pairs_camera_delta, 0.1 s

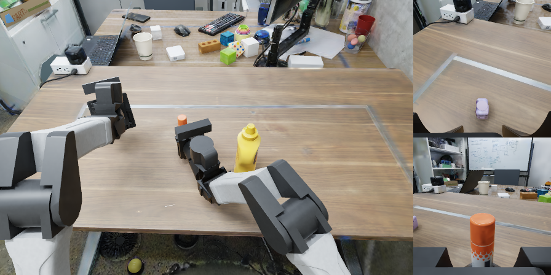R -71 -2 844, -37 -66 65, 93 -27 25, 24. L -276 -40 826, -33 -24 91, 92 -29 26, 55. Camera 638, -1 -68 -73

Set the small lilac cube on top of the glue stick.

R: position x=-2 y=+3 z=+0 rotation rx=+0.1 ry=+0.0 rz=+0.0 grip=-24 | L: rotation rx=+0.0 ry=-0.1 rz=+0.0 grip=+1
